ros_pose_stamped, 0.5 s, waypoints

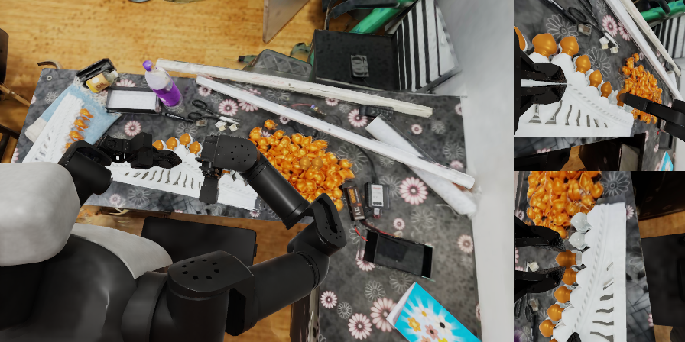R 357 -164 92, 16 -1 -99, 7 100 0, 29. L 354 13 65, 15 -63 -76, -97 -23 0, 0. Camera 116 -305 1019, 24 4 -97, 13 -99 -1
right_pose: {position: {x: 0.3571, y: -0.1639, z: 0.0917}, orientation: {x: 0.033, y: 0.996, z: -0.002, w: 0.083}}
right_gripper: {position: 0.0288}
left_pose: {position: {x: 0.3544, y: 0.0128, z: 0.0652}, orientation: {x: 0.737, y: -0.581, z: 0.271, w: 0.215}}
left_gripper: {position: 0.0000}

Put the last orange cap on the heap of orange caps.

right_pose: {position: {x: 0.4026, y: -0.3274, z: 0.0860}, orientation: {x: 0.065, y: 0.994, z: -0.010, w: 0.092}}
right_gripper: {position: 0.0164}
left_pose: {position: {x: 0.3541, y: 0.0157, z: 0.0623}, orientation: {x: 0.740, y: -0.580, z: 0.268, w: 0.212}}
left_gripper: {position: 0.0003}
